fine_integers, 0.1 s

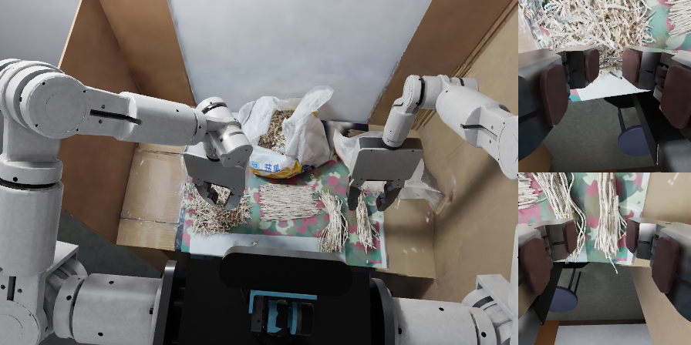R 359 -271 132, -23 -4 -97, 1 -100 4, 70. L 336 153 119, -10 2 -99, -23 -97 1, 35. Camera -27 34 1266, 38 1 -93, 8 -100 2
35869,-27059,13168,30780,133,-3609,7011,33618,15330,11944,-31112,3618,1597,3516

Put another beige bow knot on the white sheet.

35860,-27073,13167,30771,143,-3617,6850,29180,15499,11995,-31170,1951,2532,3510
